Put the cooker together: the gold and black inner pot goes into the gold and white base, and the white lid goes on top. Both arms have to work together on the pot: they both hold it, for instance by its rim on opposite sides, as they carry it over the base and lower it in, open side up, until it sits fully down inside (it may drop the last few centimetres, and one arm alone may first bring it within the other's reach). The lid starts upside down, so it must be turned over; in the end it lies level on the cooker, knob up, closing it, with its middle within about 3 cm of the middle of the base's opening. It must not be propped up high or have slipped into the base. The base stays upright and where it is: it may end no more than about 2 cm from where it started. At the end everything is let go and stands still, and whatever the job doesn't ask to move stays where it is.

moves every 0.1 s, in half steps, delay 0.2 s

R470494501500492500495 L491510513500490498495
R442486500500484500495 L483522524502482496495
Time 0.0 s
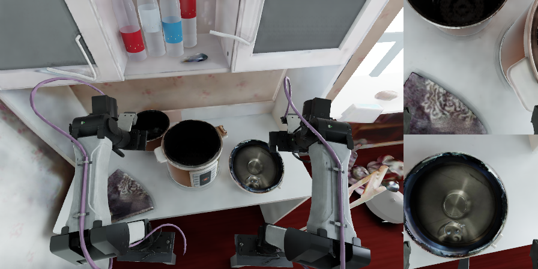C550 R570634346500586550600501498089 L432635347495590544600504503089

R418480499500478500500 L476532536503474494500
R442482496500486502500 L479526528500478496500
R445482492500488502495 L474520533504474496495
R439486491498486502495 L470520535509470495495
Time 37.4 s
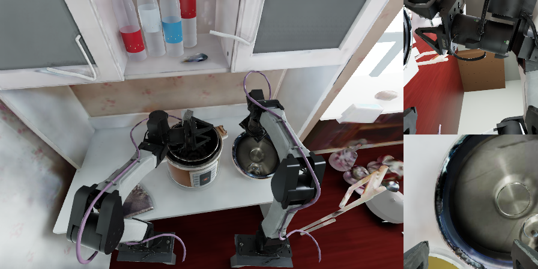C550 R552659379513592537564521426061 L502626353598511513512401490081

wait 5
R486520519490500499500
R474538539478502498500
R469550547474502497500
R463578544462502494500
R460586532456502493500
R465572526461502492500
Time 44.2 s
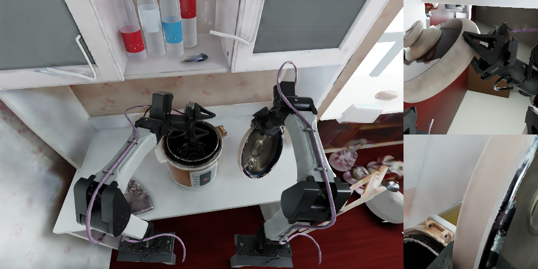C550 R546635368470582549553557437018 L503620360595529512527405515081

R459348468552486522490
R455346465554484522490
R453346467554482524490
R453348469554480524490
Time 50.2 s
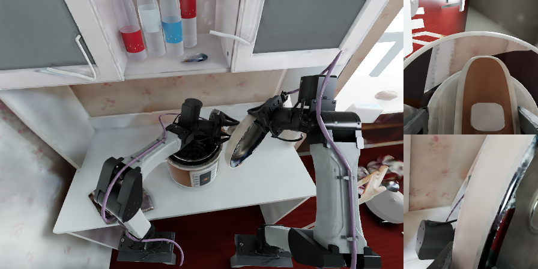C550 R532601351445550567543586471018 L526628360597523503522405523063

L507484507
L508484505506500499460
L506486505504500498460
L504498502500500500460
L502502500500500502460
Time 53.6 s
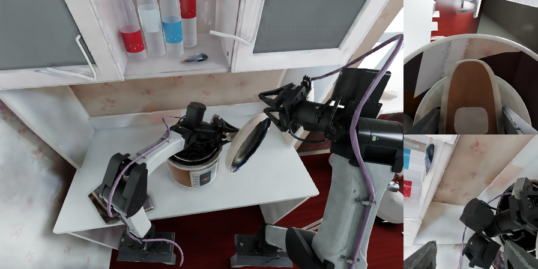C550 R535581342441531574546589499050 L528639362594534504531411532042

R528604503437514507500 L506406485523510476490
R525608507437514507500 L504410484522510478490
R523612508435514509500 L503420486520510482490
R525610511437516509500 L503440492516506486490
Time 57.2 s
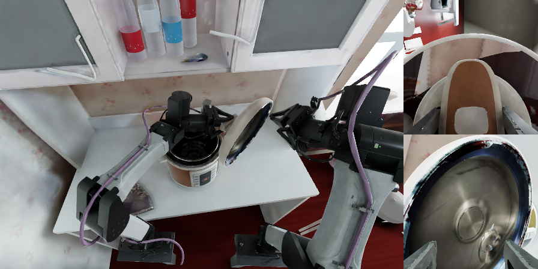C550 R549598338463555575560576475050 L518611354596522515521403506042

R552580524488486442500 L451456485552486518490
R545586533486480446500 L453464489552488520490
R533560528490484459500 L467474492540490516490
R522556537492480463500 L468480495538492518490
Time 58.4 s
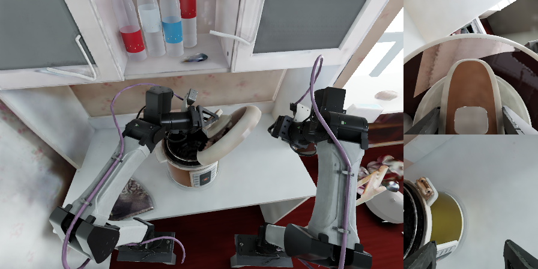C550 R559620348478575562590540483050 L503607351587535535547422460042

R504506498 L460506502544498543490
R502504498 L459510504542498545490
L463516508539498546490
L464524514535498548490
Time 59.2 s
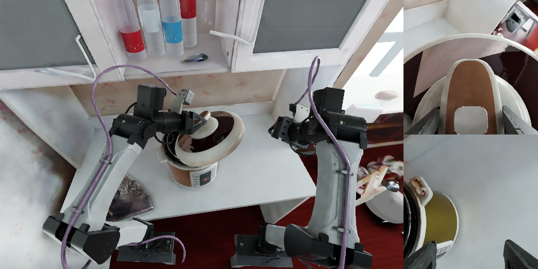C550 R560621348480577561591537483050 L492612353569553550571462441042

L477542528522498543490
L484536522518498536490
L490532519517500530490
L492532517513500526490
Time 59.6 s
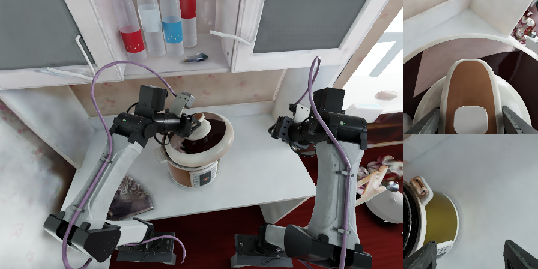C550 R560620348480576562591537483050 L487618356557561556578481441042

L492534519513500526490
L492538519511498525490
L492542519511498525490
L492542519512498523490
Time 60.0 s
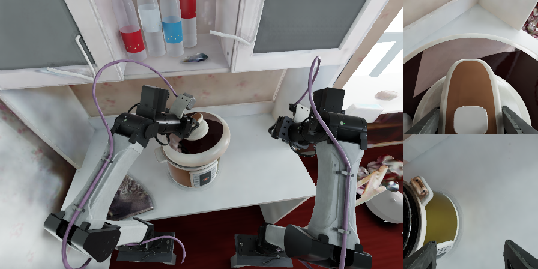C550 R560620348480576562591537483050 L486619356552562558579489440042

L492532517510500519490
L494520517510500515490
L498510516513500511490
L498508516513500511490
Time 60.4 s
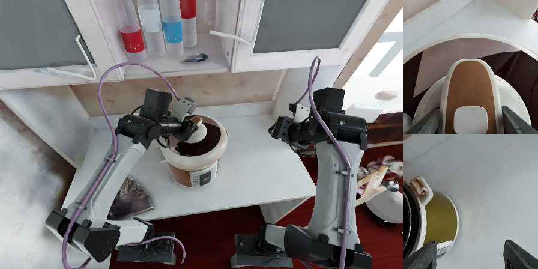C550 R560620348480576562591537483050 L485623357549565558580493440042

L498508516511500511490
L498508516511500511490
L499508514511500509490
L501506512507500507490
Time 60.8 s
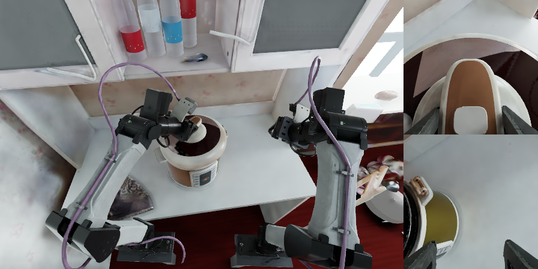C550 R560620348480576562591537483050 L485624357547566559580496440042

L499502508506500503490
L501494506
L501492506
L502492504
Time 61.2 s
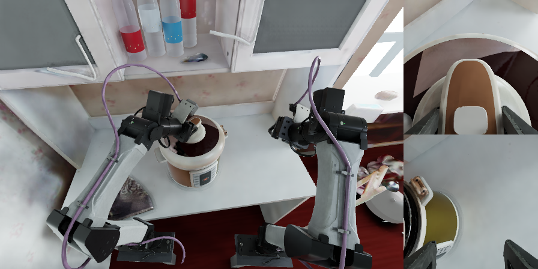C550 R560620348480576562591537483050 L485626358545566560580500440042

L502492504
L502492504
L502492504
L502492504
L502492504
L502492504
L500508518
L499524532
L501522530
L499524532
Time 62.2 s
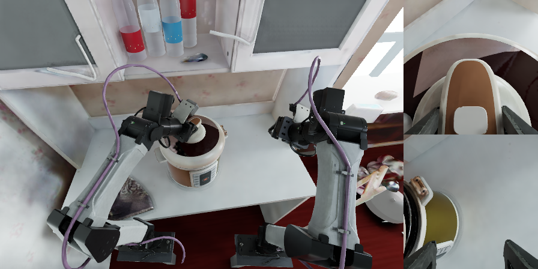C550 R560620348480576562591537483050 L485627359545566560580500440042

L498522534
L501518532506502497490
L503520526504502496490
L504518519
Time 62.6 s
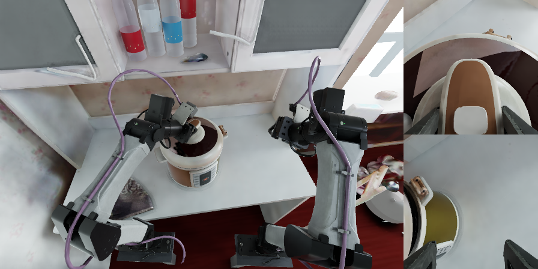C550 R560620348480576562591537483050 L484632362544566560580500441042

L506516515
L503514508
L502516504
L500518502
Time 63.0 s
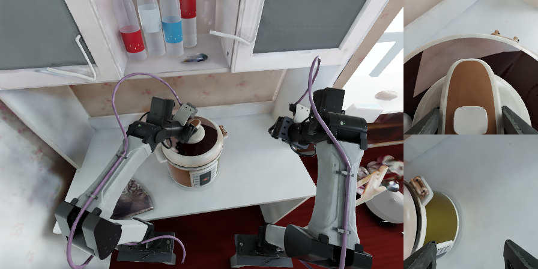C550 R560620348480576562591537483050 L484635364545565562580501440042

L502518502
L502514500
L502510498
L500510496
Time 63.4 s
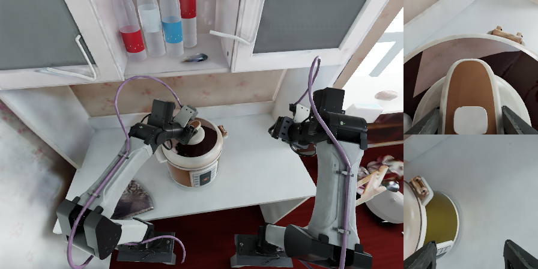C550 R560620348480576562591537483050 L484637365545564562580502440042

L500508496
L499510494
L499510494
L499510494
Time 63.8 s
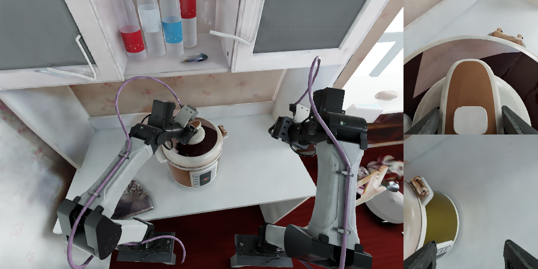C550 R560620348480576562591537483050 L484637365545564562580502440042

L499510494
L499508494
L499508494
L499508494
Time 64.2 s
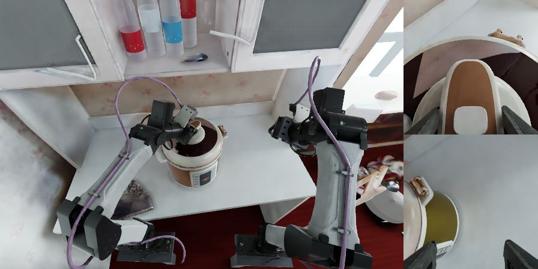C550 R560620348480576562591537483050 L484637365546563562580502440042

L501510494
L501508494
L501510494
L500504496498500502514
L502500498498500500508
L502500498498500500514
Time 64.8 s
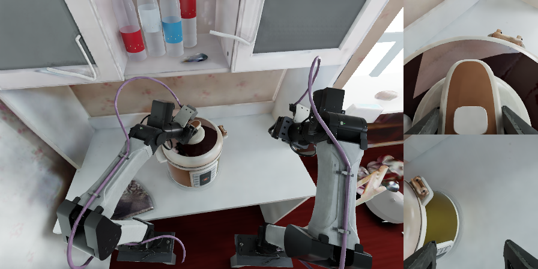C550 R560620348480576562591537483050 L484637365546563562580501440042

L493530493487496509505
L487568493474494515500
L485588492468494519500
L485590490466492519500
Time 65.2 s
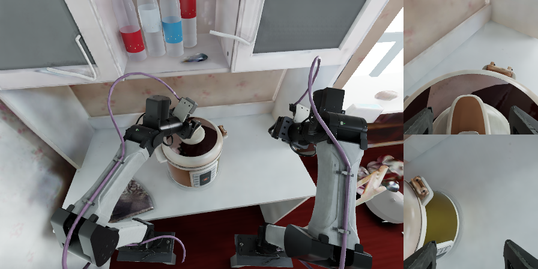C550 R560620348480576562591537483050 L487626367553549569578504437056

L483592490464492518500
L469576475466492519500
L456556455466494517500
L447524432472496515500
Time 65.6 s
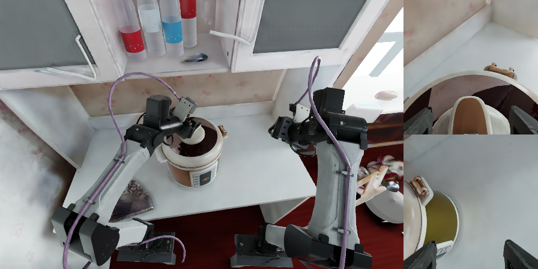C550 R560620348480576562591537483050 L486628368551552568579503438056

L443496415479498512500
L455488413483502510513
L466500422481504508513
L477522435477504510507
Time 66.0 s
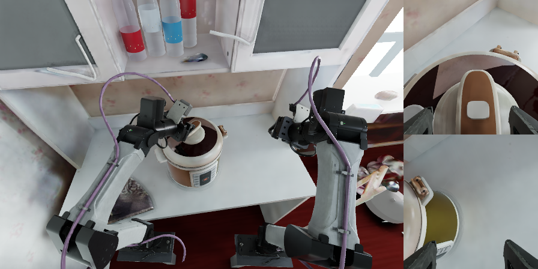C550 R560620348480576562591537483050 L479623360548554569581504441065

L482538446475504509500
L483538450477504510500
L483530452479502508500
L485526452481502508500
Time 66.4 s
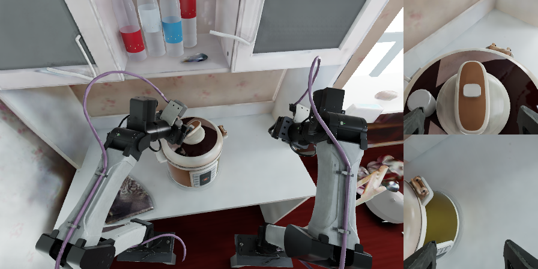C550 R560620348480576562591537483050 L477623357548556568580503441069

L485524452481502508500
L485524454481502506500
L486526460481502506500
L490528465481502506500
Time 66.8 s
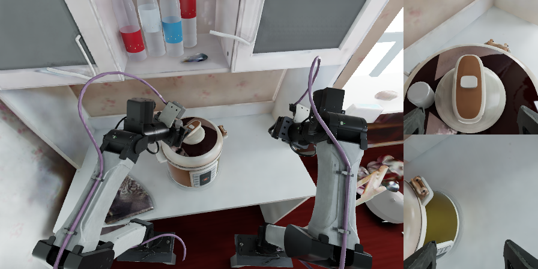C550 R560620348480576562591537483050 L476622354548556568580503441069

L491530469481504508500
L491530469483504508500
L493532471483504508500
L493534471481502506500
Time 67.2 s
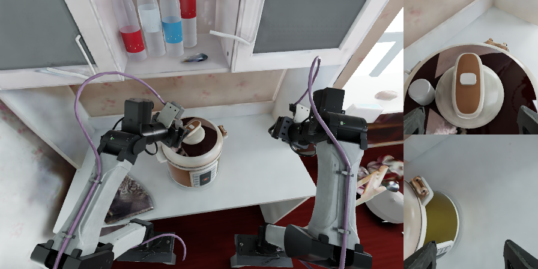C550 R560620348480576562591537483050 L476621353548556568580503441069

L493532473483502506500
L492526477485500504500
L494520481487500505500
L497516488492500503500
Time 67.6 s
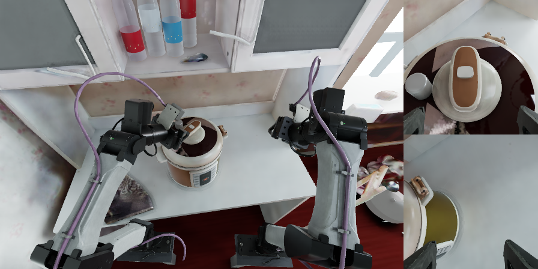C550 R560620348480576562591537483050 L475623351547560565580502440069

L499510492
L500504498
hold
hold
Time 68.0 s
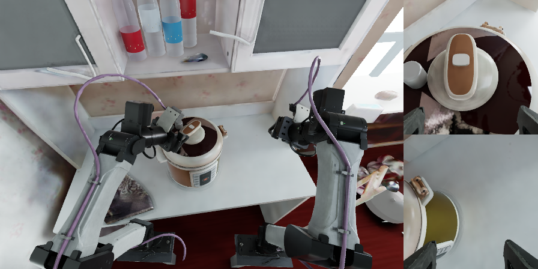C550 R560620348480576562591537483050 L475625349547563562580501440069

hold
hold
hold
hold
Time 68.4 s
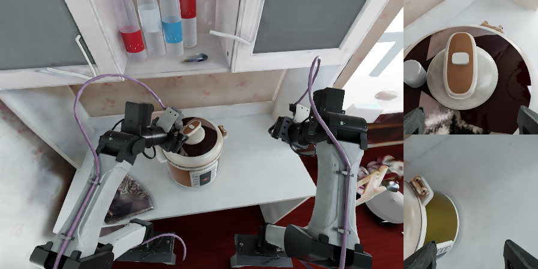C550 R560620348480576562591537483050 L475625349547563562580501440069

hold
hold
hold
hold
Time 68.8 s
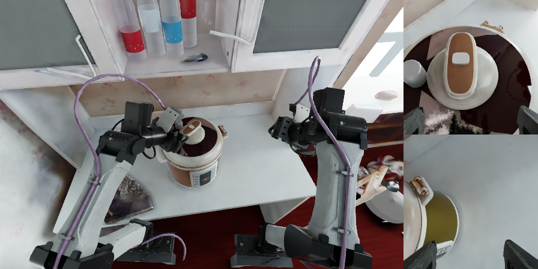C550 R560620348480576562591537483050 L475625349546563562580501440069

hold
hold
hold
hold
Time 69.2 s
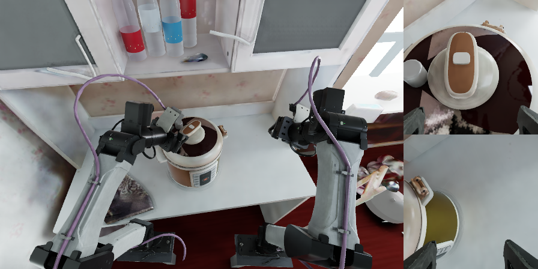C550 R560620348480576562591537483050 L474625349546563563580501440069

done
